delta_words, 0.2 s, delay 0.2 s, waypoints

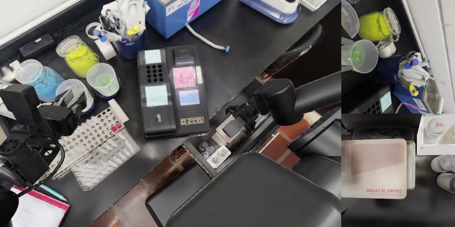R 290 781 221, 0 100 0, -66 0 75, 92. L -264 470 208, 10 50 86, 99 0 -11, 31. Camera 674, 0 95 32, 100 0 0

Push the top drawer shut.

R up 20 tipaway 0 open 1 L right 0 tipnear 1 open 1
